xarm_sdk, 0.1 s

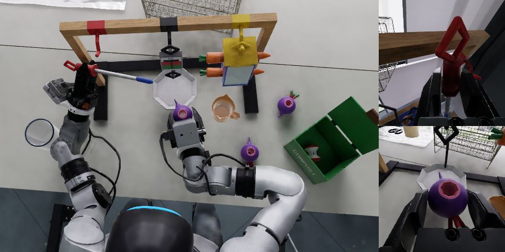R 320 -3 111, 90 28 -33, 31 -95 4, 48. L 380 208 210, 76 -23 61, -55 26 79, 18. Camera 86 -43 927, 24 2 -97, 10 -100 0
right.set_servo_cartesian([320.1, -2.7, 111.1, 173.8, -70.7, 23.9])
right.set_gripper_position(506)
left.set_servo_cartesian([379.6, 207.7, 210.0, 52.4, 4.1, 69.7])
left.set_gripper_position(189)

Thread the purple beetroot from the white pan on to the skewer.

right.set_servo_cartesian([316.1, -6.0, 133.7, 156.1, -80.5, 47.0])
right.set_gripper_position(39)
left.set_servo_cartesian([379.4, 207.7, 210.1, 52.5, 4.1, 69.6])
left.set_gripper_position(6)
